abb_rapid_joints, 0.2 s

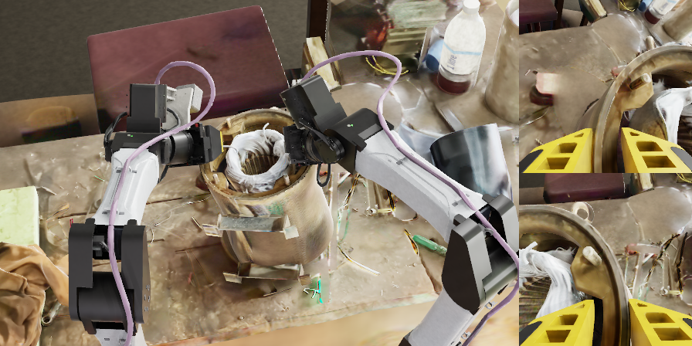R joints 32 80 78 -46 21 21, 348 -84 268, 72 2 -69, 4 -100 1, 23. L joints -10 85 71 -27 29 -8, 393 79 240, 56 -59 -58, -41 -81 43, 21. Camera -599 120 1261, 66 -9 -74, -13 -99 0
T_ROB_R: MoveAbsJ [31.8,79.6,77.6,-45.8,21.0,20.8], vmax, fine, tool0;
T_ROB_R: g_MoveTo 22.7;
T_ROB_L: MoveAbsJ [-9.7,85.4,70.6,-27.2,29.3,-8.4], vmax, fine, tool0;
T_ROB_L: g_MoveTo 20.7;

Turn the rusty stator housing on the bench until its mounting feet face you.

T_ROB_R: MoveAbsJ [30.4,79.7,77.7,-45.6,15.7,9.1], vmax, fine, tool0;
T_ROB_R: g_MoveTo 0.0;
T_ROB_L: MoveAbsJ [-9.4,83.6,68.8,-28.1,28.4,-23.0], vmax, fine, tool0;
T_ROB_L: g_MoveTo 0.0;
